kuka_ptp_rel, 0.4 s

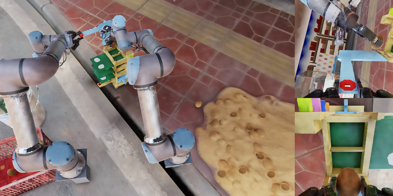R joints 101 -48 71 -136 -84 -12, 795 19 459, 36 17 -91, -43 91 0, 45. L joints 90 -53 78 -22 -220 84, 777 225 568, 64 -76 -4, -15 -8 -98, 33. Camera -335 -2 1546, 51 -13 -85, -14 -99 6

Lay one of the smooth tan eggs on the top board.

R: PTP_REL {A1 0.02, A2 0.06, A3 0.09, A4 -0.15, A5 -0.01, A6 0.02}
R: GRIP(5.2)
L: GRIP(0.4)
